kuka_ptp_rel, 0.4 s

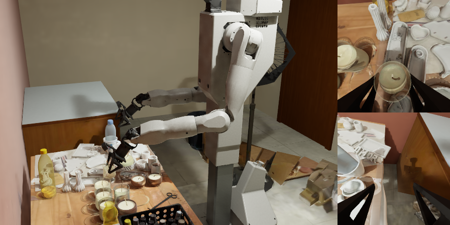R joints 7 -9 -1 97 0 -41 1, 584 -303 131, 75 -9 -65, 1 -99 15, 89. L joints 20 13 -25 -66 33 40 -18, 717 172 73, 63 -1 -78, -4 -100 -2, 62. Torso joints -100. Base. Camera 914 1785 958, -29 -89 -34, -95 30 0

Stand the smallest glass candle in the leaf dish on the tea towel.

R: GRIP(89.1)
L: PTP_REL {A1 3.80, A2 -2.69, A3 -5.01, A4 4.40, A5 -1.21, A6 -0.84, A7 2.38}
L: GRIP(20.9)
